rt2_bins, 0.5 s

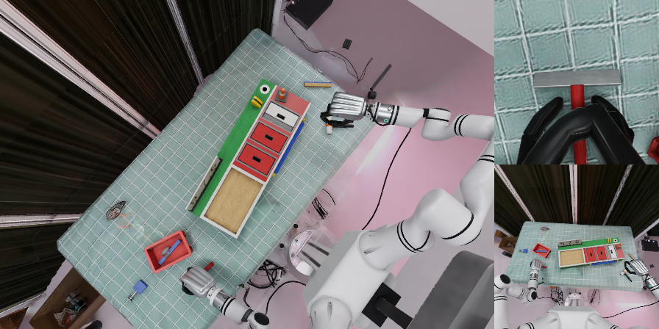R 332 -363 166, 6 60 -80, 91 30 29, 0, tips -17 96 109, -40 97 142, -31 77 82, -45 76 74, -65 69 67. L 343 360 8, 2 19 -98, 99 -15 -1, 31, tips 20 95 118, 46 119 144, 39 79 96, 49 70 65, 58 73 48. Camera 351 26 1123, 10 -11 -99, -77 -63 -1

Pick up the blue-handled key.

0 128 128 128 128 128 128 255 128 128 128 128 128 128 128 128 128 128 128 128 128 128 128 127 126 138 127 128 127 156 128 128 128 128 128 128 128 128 128 128 128 128 128 128 128
